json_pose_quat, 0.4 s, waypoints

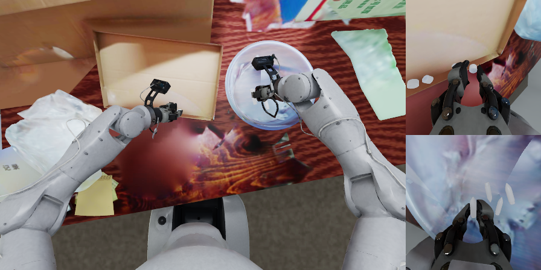R 536 -211 90, 19 34 -92, 28 -92 -28, 13. L 472 88 65, 29 -56 -77, -34 -82 47, 16. Camera 300 1 850, 10 -1 -99, 0 -100 1
{"right": {"position": [0.536, -0.211, 0.090], "rotation": [0.161, -0.971, -0.125, -0.121], "gripper": 0.013}, "left": {"position": [0.472, 0.088, 0.065], "rotation": [0.275, 0.933, -0.125, 0.194], "gripper": 0.016}}

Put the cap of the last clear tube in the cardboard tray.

{"right": {"position": [0.533, -0.225, 0.034], "rotation": [0.119, -0.976, -0.153, -0.101], "gripper": 0.000}, "left": {"position": [0.489, 0.086, 0.045], "rotation": [0.194, 0.943, -0.205, 0.174], "gripper": 0.000}}
